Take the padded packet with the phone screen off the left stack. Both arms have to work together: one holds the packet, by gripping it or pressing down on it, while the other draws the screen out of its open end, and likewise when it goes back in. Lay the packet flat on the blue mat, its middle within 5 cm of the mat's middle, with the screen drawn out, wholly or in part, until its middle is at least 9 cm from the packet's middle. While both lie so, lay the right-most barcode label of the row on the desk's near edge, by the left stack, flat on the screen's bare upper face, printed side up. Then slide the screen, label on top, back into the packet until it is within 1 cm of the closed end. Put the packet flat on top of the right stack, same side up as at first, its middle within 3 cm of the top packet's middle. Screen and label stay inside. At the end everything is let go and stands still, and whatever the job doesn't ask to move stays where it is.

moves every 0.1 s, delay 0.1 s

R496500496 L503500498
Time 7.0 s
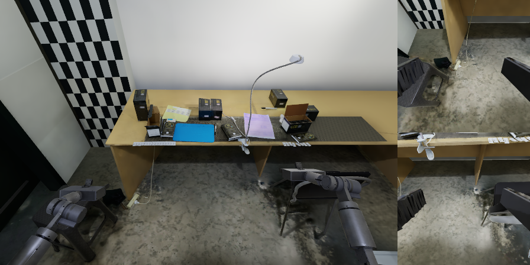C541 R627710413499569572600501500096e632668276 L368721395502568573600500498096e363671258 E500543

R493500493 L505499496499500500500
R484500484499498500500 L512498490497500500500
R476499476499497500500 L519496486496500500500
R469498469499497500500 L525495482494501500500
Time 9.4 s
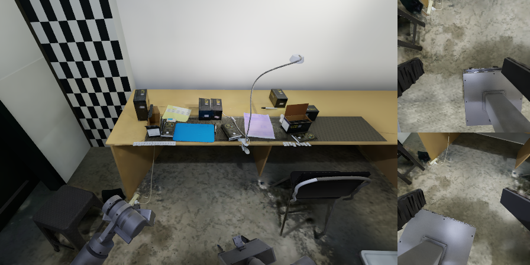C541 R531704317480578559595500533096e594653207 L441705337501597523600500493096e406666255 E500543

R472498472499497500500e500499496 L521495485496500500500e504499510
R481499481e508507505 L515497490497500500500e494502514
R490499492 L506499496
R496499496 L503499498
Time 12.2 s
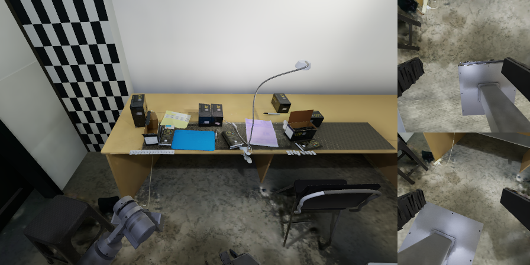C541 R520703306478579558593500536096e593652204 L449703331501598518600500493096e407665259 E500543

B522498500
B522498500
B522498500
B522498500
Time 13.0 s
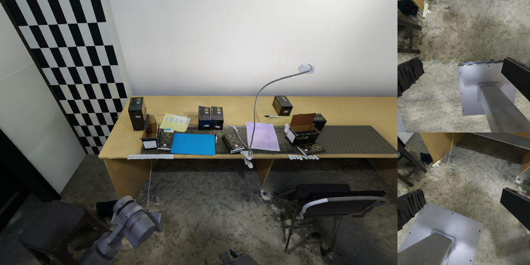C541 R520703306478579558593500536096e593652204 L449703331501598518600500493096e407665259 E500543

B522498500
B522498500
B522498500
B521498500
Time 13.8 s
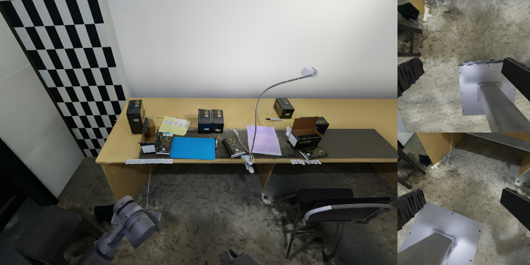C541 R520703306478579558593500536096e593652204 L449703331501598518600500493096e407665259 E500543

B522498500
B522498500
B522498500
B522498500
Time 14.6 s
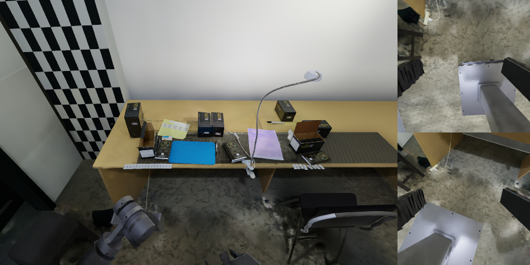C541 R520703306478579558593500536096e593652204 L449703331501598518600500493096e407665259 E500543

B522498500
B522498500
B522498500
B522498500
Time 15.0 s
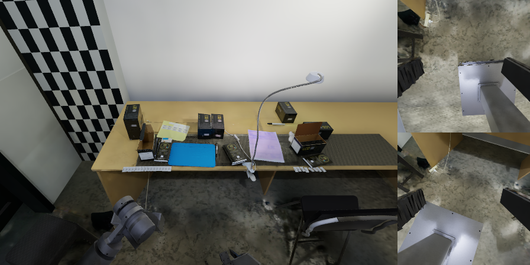C541 R520703306478579558593500536096e593652204 L449703331501598518600500493096e407665259 E500543

B522498500
B521498500
B521498500
B521498500
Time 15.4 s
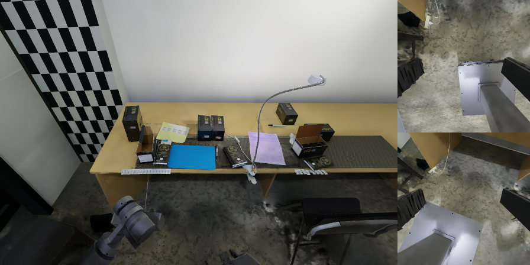C541 R520703306478579558593500536096e593652204 L449703331501598518600500493096e407665259 E500543

B522498500
B522498500
B522498500
B522498500
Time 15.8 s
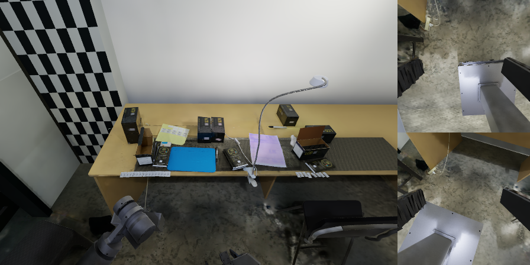C541 R520703306478579558593500536096e593652204 L449703331501598518600500493096e407665259 E500543

B522498500
B522497500
B522497500
B522497500
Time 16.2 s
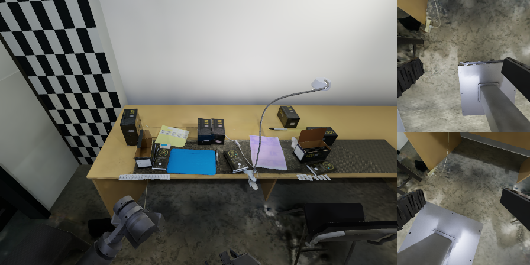C541 R520703306478579558593500536096e593652204 L449703331501598518600500493096e407665259 E500543

B522498500
B522498500
B522498500
B522498500
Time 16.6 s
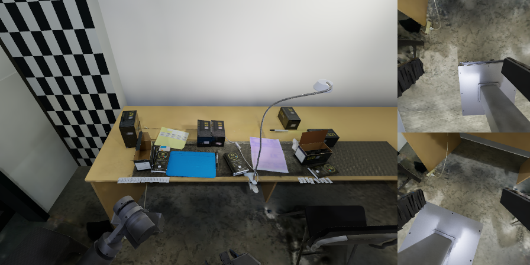C541 R520703306478579558593500536096e593652204 L449703331501598518600500493096e407665259 E500543

B522498500
B522498500
B522498500
B522498500
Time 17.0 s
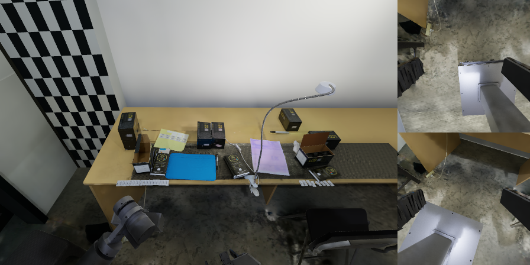C541 R520703306478579558593500536096e593652204 L449703331501598518600500493096e407665259 E500543

B521498500
B521498500
B521498500
B522498500
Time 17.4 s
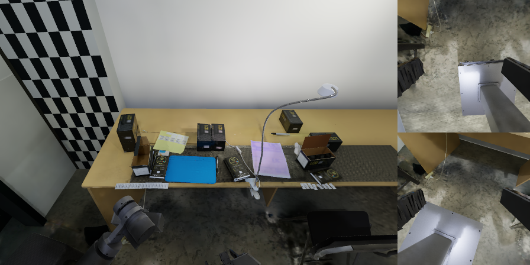C541 R520703306478579558593500536096e593652205 L449703331501598518600500493096e407665259 E500543

B522498500
B522498500
B522498500
B522498500
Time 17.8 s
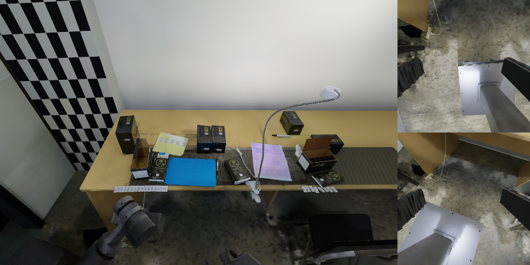C541 R520703306478579558593500536096e593652204 L449703331501598518600500493096e407665259 E500543

B522498500
B522498500
B522498500
B522498500
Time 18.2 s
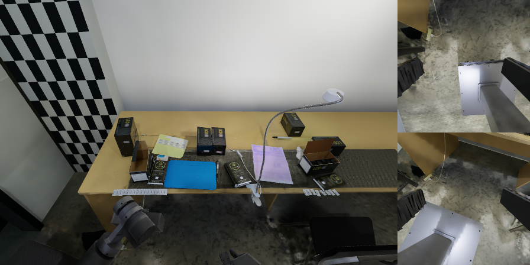C541 R520703306478579558593500536096e593652204 L449703331501598518600500493096e407665259 E500543

B522498500
B522498500
B522497500
B522497500
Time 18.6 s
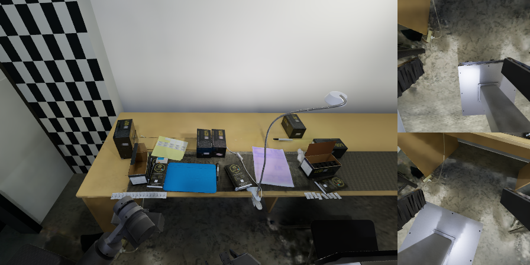C541 R520703306478579558593500536096e593652204 L449703331501598518600500493096e408665259 E500543

B522497500
B522498500
B521498500
B521498500
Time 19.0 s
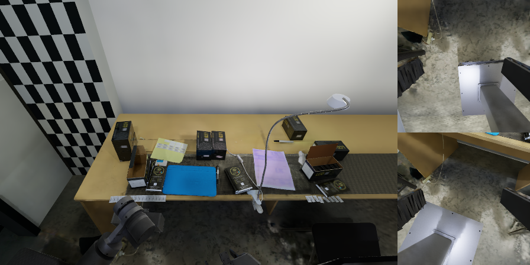C541 R520703306478579558593500536096e593652204 L449703331501598518600500493096e407665259 E500543

B521498500
B522498500
B522498500
B522498500
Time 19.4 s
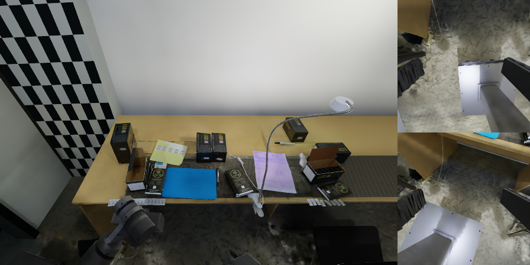C541 R520703306478579558593500536096e593652204 L449703331501598518600500493096e407665259 E500543

B522498500
B522498500
B522498500
B522498500
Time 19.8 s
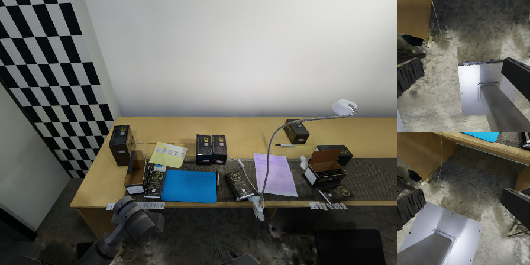C541 R520703306478579558593500536096e593652204 L449703331501598518600500493096e407665259 E500543

B522498500
B522498500
B522498500
B522498500
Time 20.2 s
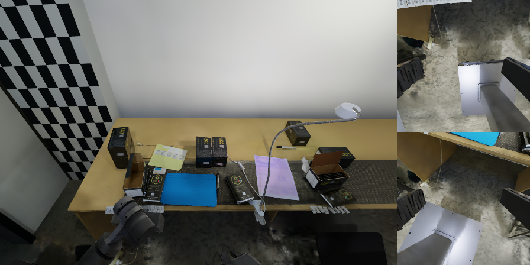C541 R520703306478579558593500536096e593652204 L449703331501598518600500493096e407665259 E500543

B522498500
B522498500
B522498500
B522498500
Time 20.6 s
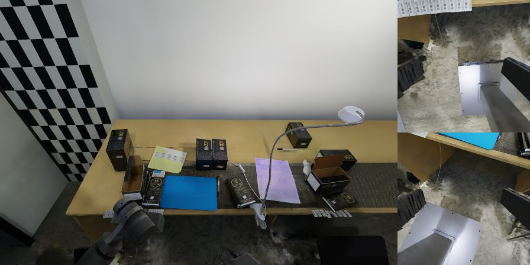C541 R520703306478579558593500536096e593652204 L449703331501598518600500493096e407665259 E500543

B521498500
B521498500
B521498500
B522498500
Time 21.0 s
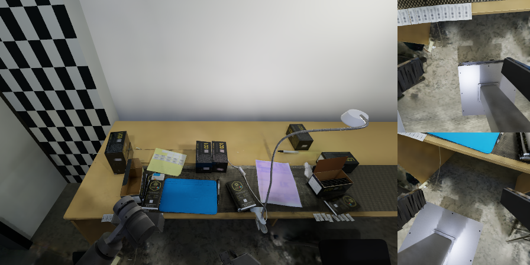C541 R520703306478579558593500536096e593652205 L449703331501598518600500493096e407665259 E500543

B522497500
B522497500
B522497500
B522498500
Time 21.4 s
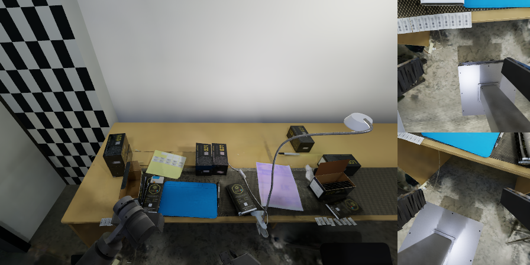C541 R520703306478579558593500536096e593652204 L449703331501598518600500493096e407665259 E500543

B522498500
B522498500
B522498500
B522498500
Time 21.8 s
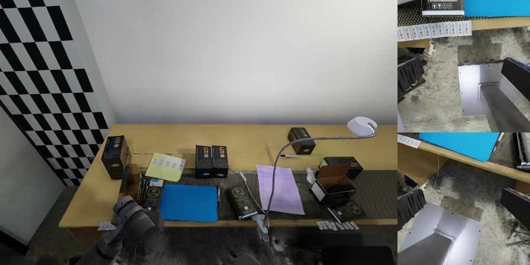C541 R520703306478579558593500536096e593652204 L449703331501598518600500493096e407665259 E500543

B522498500
B522498500
B522498500
B522498500
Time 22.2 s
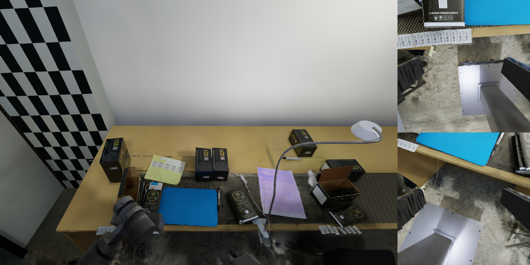C541 R520703306478579558593500536096e593652204 L449703331501598518600500493096e407665259 E500543

B522498500
B522498500
B521498500
B521498500
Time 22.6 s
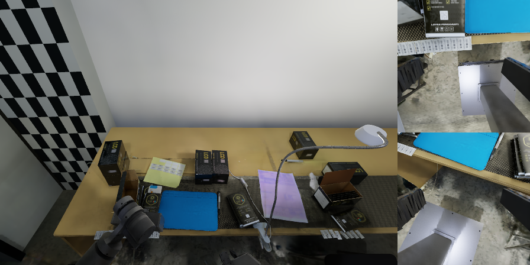C541 R520703306478579558593500536096e593652204 L449703331501598518600500493096e407665259 E500543

B521498500
B522498500
B522498500
B522498500
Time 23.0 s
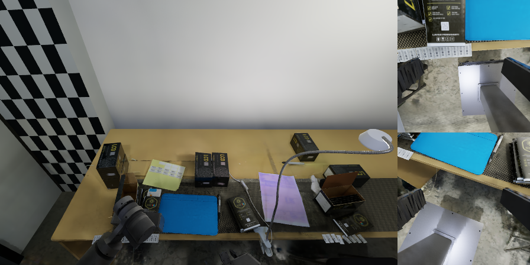C541 R520703306478579558593500536096e593652204 L449703331501598518600500493096e407665259 E500543

B522498500
B522498500
B522498500
B522498500
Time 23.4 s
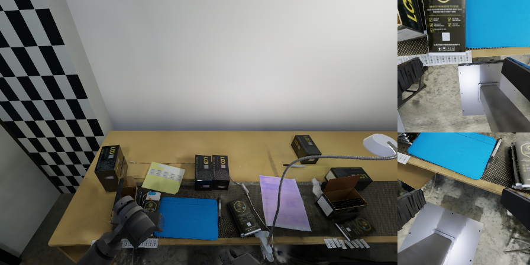C541 R520703306478579558593500536096e593652204 L449703331501598518600500493096e407665259 E500543

B522498500
B522497500
B522497500
B522497500
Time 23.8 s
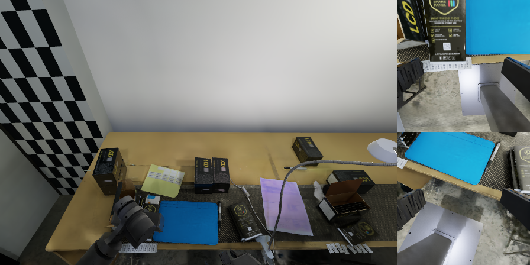C541 R520703306478579558593500536096e593652204 L449703331501598518600500493096e407665259 E500543

B522498500
B522498500
B522498500
B522498500
